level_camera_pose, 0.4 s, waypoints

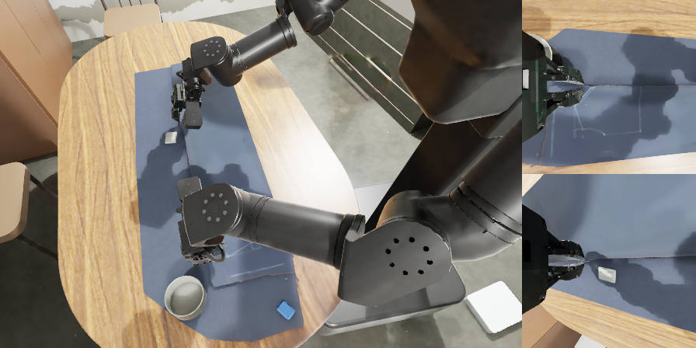R -273 722 744, -37 89 26, -92 -30 -25, 9. L -133 727 264, -9 98 19, 96 3 27, 9. Camera 749, 0 82 58, 100 -1 0
R432681436463589526408470475009 L467682316491598519596503527009

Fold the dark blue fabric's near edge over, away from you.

R432681436463589526408469474000 L467682316491598519596503527024
